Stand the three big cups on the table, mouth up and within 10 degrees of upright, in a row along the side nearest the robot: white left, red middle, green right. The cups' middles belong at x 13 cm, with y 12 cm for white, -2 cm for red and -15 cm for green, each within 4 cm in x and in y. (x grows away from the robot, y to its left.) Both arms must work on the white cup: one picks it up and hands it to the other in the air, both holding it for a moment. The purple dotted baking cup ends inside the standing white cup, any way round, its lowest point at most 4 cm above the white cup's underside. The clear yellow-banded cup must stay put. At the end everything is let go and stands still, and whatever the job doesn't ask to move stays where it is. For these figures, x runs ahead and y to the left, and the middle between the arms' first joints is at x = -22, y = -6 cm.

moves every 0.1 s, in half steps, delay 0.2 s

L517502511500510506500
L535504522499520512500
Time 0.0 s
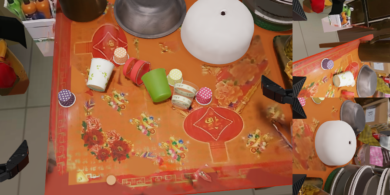C566 R584660345471558576593500536108e590652223 L418664302513559579598502482108e425646176

L562510537499536522500
L579510552499548528500
L589514553498550530500
L589512555498550532500
L589512555498550532494
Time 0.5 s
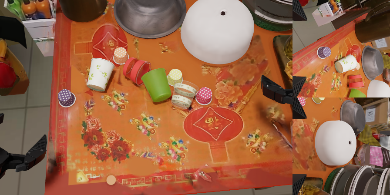C566 R584660345471558576593500536108e590652223 L431666311524563574588519455108e412641184

L587510555498548534494
L587510555498548534494
L587508557498548536500
L583508558500546538500
L585506558500546538500
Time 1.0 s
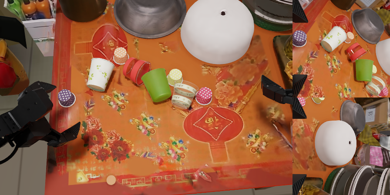C566 R584660345471558576593500536108e590652223 L455669326532575558547540421101e394630218

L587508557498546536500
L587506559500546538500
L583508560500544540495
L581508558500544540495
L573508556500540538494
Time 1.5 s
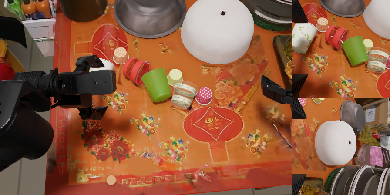C566 R584660345471558576593500536108e590652223 L477672340525586544496547412101e403622251

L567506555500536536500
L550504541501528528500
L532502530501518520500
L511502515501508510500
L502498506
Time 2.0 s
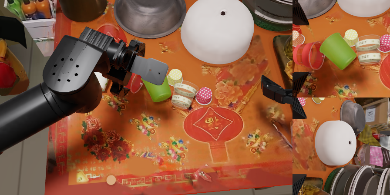C566 R584660345471558576593500536108e590652223 L492673351514591539460541418095e419616270

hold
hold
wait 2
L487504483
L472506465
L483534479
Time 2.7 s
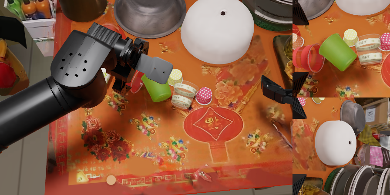C566 R584660345471558576593500536108e590652223 L492673351512591539457541420095e421615271

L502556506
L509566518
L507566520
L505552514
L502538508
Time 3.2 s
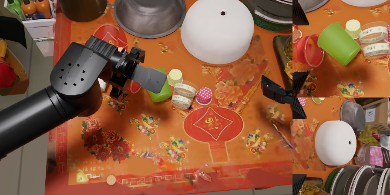C566 R584660345471558576593500536108e590652223 L491683352513591540457541420095e421618269

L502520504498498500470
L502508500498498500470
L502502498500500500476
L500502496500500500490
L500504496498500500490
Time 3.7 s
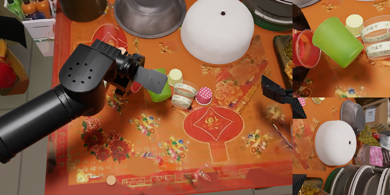C566 R584660345471558576593500536108e590652223 L491689354512591539457541419076e424620270

L500504498498500500490
hold
hold
hold
hold
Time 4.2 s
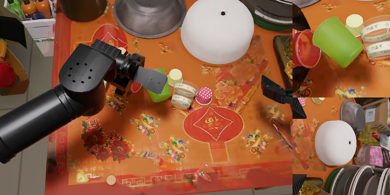C566 R584660345471558576593500536108e590652223 L491689354512591539457540419076e423620269

L488480499493500488490
L474458499487500479490
L462436492480496463490
L467428478475496451490
L477450453473496449490
L496474430471496449490
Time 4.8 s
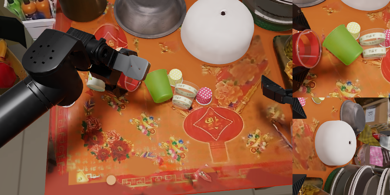C566 R584660345471558576593500536108e590652223 L487680350532591527465537414076e416619266

L515496403469498450490
L524506393469498448490
L530514386469498448490
L530516384469498450490
L530518386469498450490
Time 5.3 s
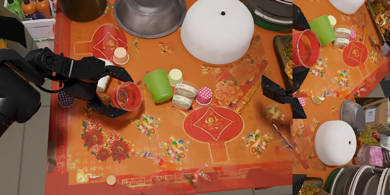C566 R584660345471558576593500536108e590652223 L490675328571570505483524405076e406626252

L528522390469498448490
L518540419469498454490
L511558443472500459490
L505548478485498477490
L498538496494496494490
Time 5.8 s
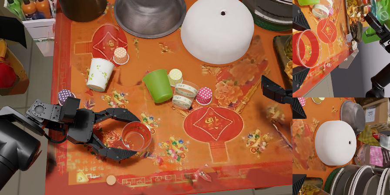C566 R584660345471558576593500536108e590652223 L498682302596526490489503401076e408639236

L498512504
L498506502
L498506500
L498506500
L498506500
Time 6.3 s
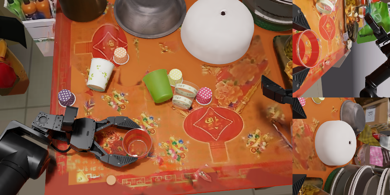C566 R584660345471558576593500536108e590652223 L498685301597523491490501400076e413643236

L498506500
L498506500
L498506500
L498506500500500502519
L498506500500500502519
L476484501500500500515
L454462504500500500507
L439444519492488502500
L441434529482478505500
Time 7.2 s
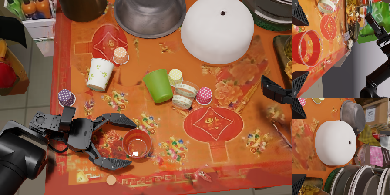C566 R584660345471558576593500536108e590652223 L495685301597524491490500400093e411642235

L474450533472468507500
L506468538466460510500
L522478531462458510500
L524478535464458510500
L524480535465462512500
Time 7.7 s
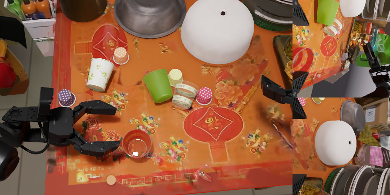C566 R584660345471558576593500536108e590652223 L486675311594531513521475405094e398633228

L524482537463462512500
L523480547461462514500
L525480549461464514500
L523480555463464514500
L521484557463464514500
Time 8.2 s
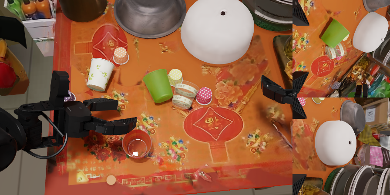C566 R584660345471558576593500536108e590652223 L492674321580552531558449436094e399633230

L519486561461464514500
L519490563457462514500
L519494563453462517500
L521500563451460517500e571478584
L523502561453462517500
